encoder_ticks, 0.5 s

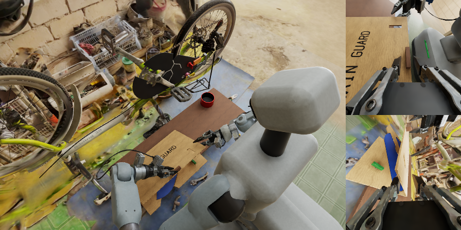R joints -37 22 -56 112 -29 5 14, 308 -47 277, 44 80 -40, 53 12 84, 33. L joints 42 -27 14 -95 -32 23 79, 270 158 310, -34 -74 -58, -86 0 50, 33. Camera -18 423 1436, 41 -36 -84, -67 -74 0
1624,2303,1413,3323,1716,2103,2207,33,2527,1745,2209,972,1680,2304,2944,33

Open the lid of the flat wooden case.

1624,2303,1413,3323,1717,2103,2207,34,2521,1804,2192,965,1649,2287,2981,34
